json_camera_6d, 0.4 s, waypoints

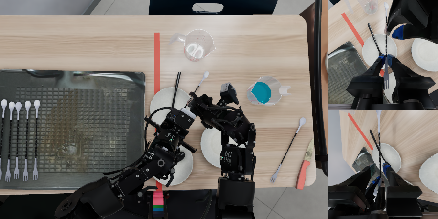R 82 -15 761, -47 -28 84, 61 59 54, 16. L 40 29 761, 27 -47 84, 82 57 5, 5. Camera 857, 4 -7 -100
{"right": {"position": [0.082, -0.015, 0.761], "rotation": [0.643, -0.758, 0.104, 0.605, 0.587, 0.537], "gripper": 0.016}, "left": {"position": [0.040, 0.029, 0.761], "rotation": [0.503, -0.675, -0.540, 0.821, 0.568, 0.054], "gripper": 0.005}}

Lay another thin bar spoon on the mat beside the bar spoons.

{"right": {"position": [0.224, 0.041, 0.774], "rotation": [0.607, -0.793, -0.055, 0.756, 0.554, 0.349], "gripper": 0.017}, "left": {"position": [-0.073, 0.062, 0.766], "rotation": [0.347, -0.718, -0.603, 0.904, 0.428, 0.010], "gripper": 0.000}}
